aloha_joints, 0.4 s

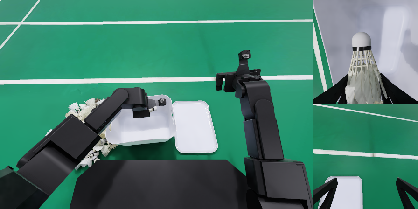R joints -7 11 -1 -100 -1 1 51, 601 -281 369, 83 -11 -54, -2 -98 17, 99. L joints 25 -15 -41 78 5 -46 -71, 525 87 217, 25 -2 -97, -96 -12 -24, 46. Torso joints 307. Base. Camera 219 24 798, 50 0 -86, 0 -100 0
[0.430, -0.255, -0.712, 1.365, 0.085, -0.806, -1.233, 0.46, -0.125, 0.188, -0.022, -1.746, -0.017, 0.026, 0.887, 0.99, 0.307, 0.000, 0.000, 0.000]

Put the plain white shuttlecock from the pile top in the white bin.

[0.430, -0.220, -0.772, 1.228, -0.041, -0.745, -1.045, 0.44, -0.125, 0.188, -0.022, -1.746, -0.017, 0.026, 0.887, 0.99, 0.307, 0.000, 0.000, 0.001]
